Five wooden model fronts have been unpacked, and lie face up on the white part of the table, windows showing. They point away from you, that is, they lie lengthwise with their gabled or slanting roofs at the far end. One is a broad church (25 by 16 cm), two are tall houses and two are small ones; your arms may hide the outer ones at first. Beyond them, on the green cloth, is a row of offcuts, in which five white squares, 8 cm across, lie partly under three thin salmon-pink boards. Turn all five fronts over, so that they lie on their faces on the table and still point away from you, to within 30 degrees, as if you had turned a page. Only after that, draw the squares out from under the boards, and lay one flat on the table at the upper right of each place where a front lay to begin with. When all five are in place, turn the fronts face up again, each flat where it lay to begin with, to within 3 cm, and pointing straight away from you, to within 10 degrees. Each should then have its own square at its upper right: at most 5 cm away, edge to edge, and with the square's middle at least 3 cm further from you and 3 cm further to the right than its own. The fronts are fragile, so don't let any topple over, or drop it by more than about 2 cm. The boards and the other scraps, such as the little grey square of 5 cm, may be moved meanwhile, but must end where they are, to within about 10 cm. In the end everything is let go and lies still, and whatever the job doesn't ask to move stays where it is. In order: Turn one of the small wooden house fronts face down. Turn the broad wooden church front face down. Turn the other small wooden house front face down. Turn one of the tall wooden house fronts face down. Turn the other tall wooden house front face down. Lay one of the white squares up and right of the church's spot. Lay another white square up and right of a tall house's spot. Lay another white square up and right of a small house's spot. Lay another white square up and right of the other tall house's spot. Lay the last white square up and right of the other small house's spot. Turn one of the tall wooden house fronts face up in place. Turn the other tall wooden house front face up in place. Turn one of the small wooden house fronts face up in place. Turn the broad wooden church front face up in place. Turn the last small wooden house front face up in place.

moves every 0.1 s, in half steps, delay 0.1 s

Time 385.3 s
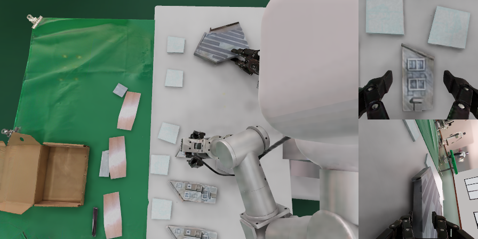C580 R563741368430540558487412545039e626641323 L513739261470595502491499400086e561659200

R503500510e500498518
R500502500
hold
hold
R500500500
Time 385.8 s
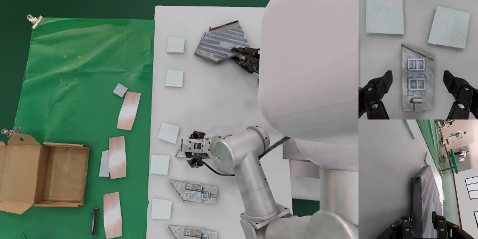C580 R564741369430541559486412545039e627641325 L513739261470595502491499400086e561659200

hold
hold
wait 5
R500492502 L489494511510504499500
R498484504 L478486520522506500500
R497468510 L466482526531510507508
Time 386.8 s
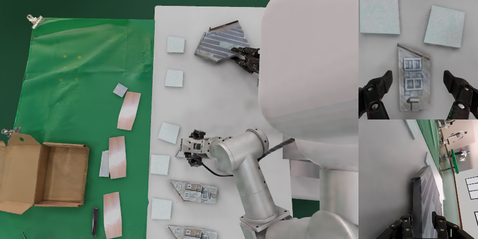C580 R563740369430541558486412545040e628640326 L512738263471595508489505401086e562657196

R495454515 L471482533537514510508
R496446521500502502490 L493474531538520516511
R494446523500502502490 L503460528537522524508
R492448525500502502486 L529452525531526529506
R493450527500500502490 L538446522526528534500e578442436
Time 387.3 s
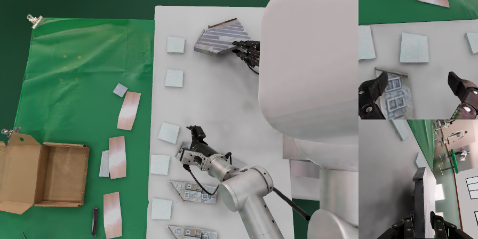C580 R563730373431542558485412546031e636630333 L507729273460580544468533411098e569646174

R494462523494500501483 L550446519517530532500e578448456
R496474521486500497487 L549448511509528531500
R487460533467500491491 L543454510505524526500
R483444548452500487491 L537462508502522524500
R478436557446498485491 L527470505502518520500
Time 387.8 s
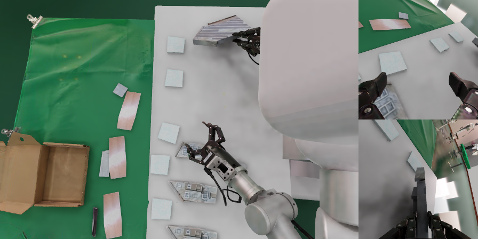C580 R561722380434555550482423561022e639612347 L517714278453560565436528428100e584634163

R472440557442498486490 L524480500499512514500
R476460543463496488514 L512490497499506506500
R484480524483492492508 L506498499
R496502521494498497505
R494514521
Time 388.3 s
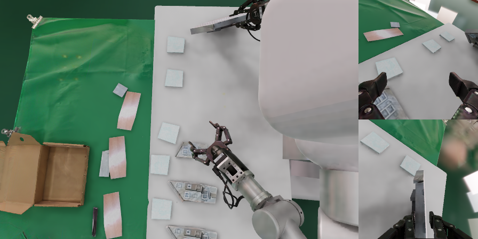C580 R557712392440575527476451583029e621580378 L520710278454556568429522433100e589630161

R494520517
R490520517
R493514507500500502471
R496506496500500502471
R500500496500500502479
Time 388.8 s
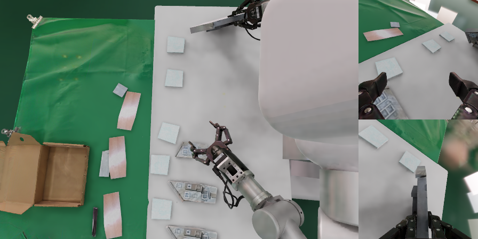C580 R557716395440575527475450583022e620583379 L520710278454556568429522433100e589630161

R500500496500500500479
R487478493498500500479
R473454491496502502490
R434450483491504507480
R399452478489506509480
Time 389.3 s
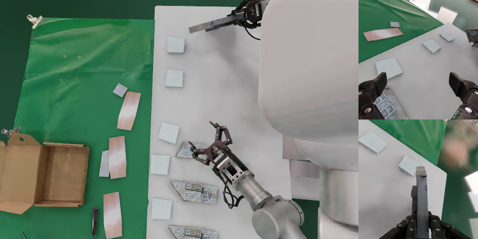C580 R554712393440576526477452585021e619579380 L520710278454556568429522433100e589631161

R375452460481506510480e500484498
R370450447471508513490e505488493
R379450436461510512490
R398460422452508507490
R433474414450504501490e506500495
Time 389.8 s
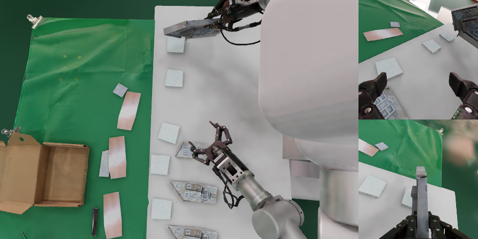C580 R527703379438578510488477597021e616576381 L520710278454556568429522433100e589631161

R460482420449502497490e517512492
R482490425449504495490
R491492427449502497490
R510504423447502497490e538572480
R516510422448504501490e536586476
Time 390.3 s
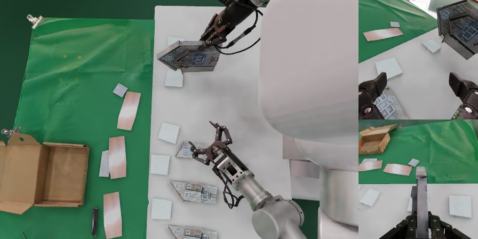C580 R524702354443577471489528596021e620582379 L520710278454556568429522433100e589631161

R520518420446506505490
R528524417444504508490
R531534412447506511490
R529542407447510513490
R525548409453510511490 L501500526502502500500
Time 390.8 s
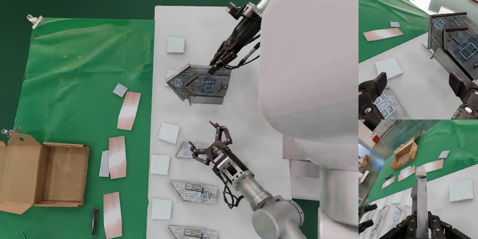C580 R533708331438551441489569571021e626607371 L520710278454556568429522433100e588631162

R518550418463510510490 L503502552504504500500
R508552443477508506490 L506500582506510503500
R504554461484506504490 L508500598506514503500
R494542484492504503490 L502514596504512502500
R493534493 L493528587502510504500e470558559
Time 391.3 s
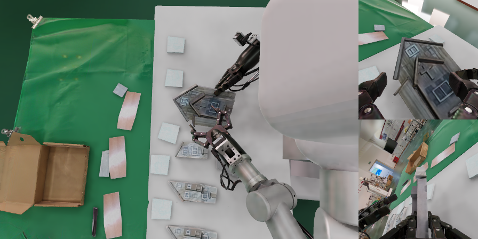C580 R538721315432532434488584553021e621632357 L522711296458553574424525439100e583641169

R492516499 L488538564500506504500e486546556
R494504499 L484542544
R496498498 L487538527
R496498496 L490526519
R496498496 L495514509
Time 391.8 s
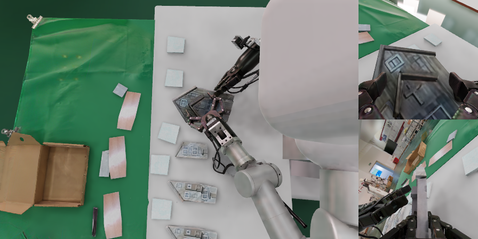C580 R538724315431531434488584553021e618636356 L520720309460552576422525442100e578651181

R496498496 L498504502
R498498498
hold
L500500500500500500460
L500500500500500500460
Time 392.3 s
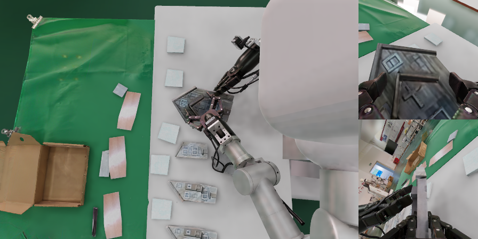C580 R538724314431531434488584552021e618637355 L519721310460552576422524442096e578652182

L500500500500500500461
L500500500500500500479
L500500500500502500483
L500500500500502500483
L502500500500500500483e506500501
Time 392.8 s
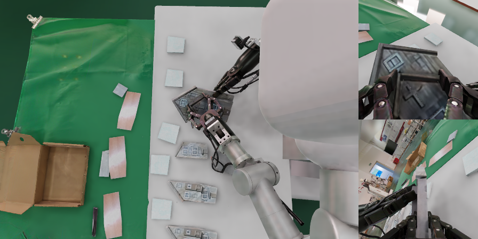C580 R538724315431531434488584552021e618637355 L519721310461552576422524443070e577652182

Le508500503
hold
hold
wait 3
R498498500500500500528
R498498500500500500528
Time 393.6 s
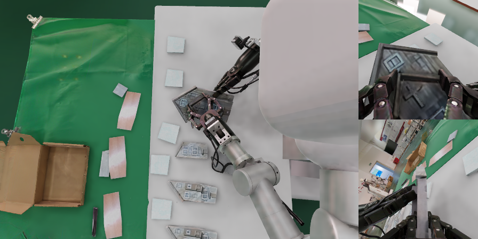C580 R538724314431531434488584552022e618637355 L519721310460552576422524442070e578652182

R500500500500500500523
R505510506502500498508
R503508506
R500504502
R502504502
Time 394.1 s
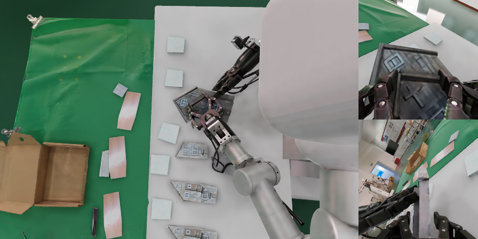C580 R537723314431530434487584552047e618637355 L520721310461552576422524443069e578652182

hold
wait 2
R520492518
R538482536
R544484562508504497500 L492510505494498497490
R544488574516506496500 L489520509485498493490
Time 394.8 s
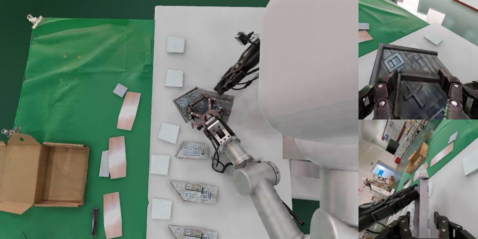C580 R542721319431531434487584553047e619634357 L519722310461553575422525442069e577652183

R529492565522504498500 L488530517479498490490
R513498553522504498500 L484538522475498487490
R503496526512502499500 L484540524471498487490
R503496508 L484540524467498491490e472530599
L488538523467498495490e493524607
